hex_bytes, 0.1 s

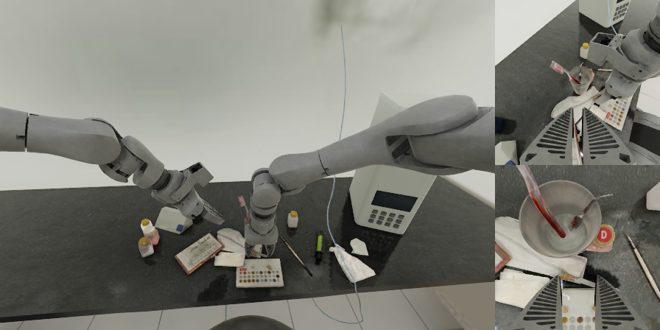R 46 631 457, 0 99 14, 100 0 2, 61. L -89 477 475, 49 82 30, 53 0 -85, 15. Base. Camera 650, 0 50 86, 100 -1 0

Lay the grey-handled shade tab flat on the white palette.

8138037D6800800800847800800800800800800DFF800800800
